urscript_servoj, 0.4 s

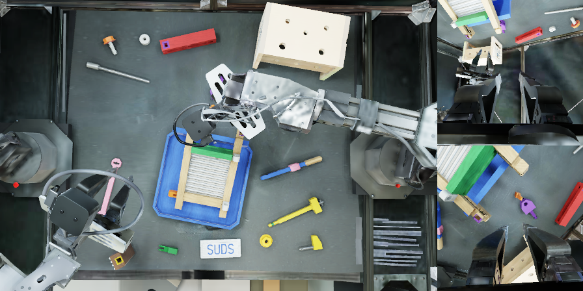R joints -15 12 -4 0 72 -49, 119 -36 170, 4 13 -99, 82 55 11, 22. L joints -40 -13 17 53 95 -102, -34 161 303, 70 -39 -59, 48 88 -2, 25. Camera -4 -1 859, 5 -2 -100, 1 -100 2
servoj([-0.2584, 0.2162, -0.0679, 0.0017, 1.2615, -0.8469]) # right
rq_move(162) # right
servoj([-0.6927, -0.2195, 0.2988, 0.9205, 1.6620, -1.7811]) # left
rq_move(148) # left

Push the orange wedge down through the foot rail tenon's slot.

servoj([-0.2775, 0.3811, -0.2205, 0.0029, 1.3222, -0.7067]) # right
rq_move(167) # right
servoj([-0.6949, -0.2116, 0.3011, 0.9293, 1.6627, -1.7806]) # left
rq_move(153) # left
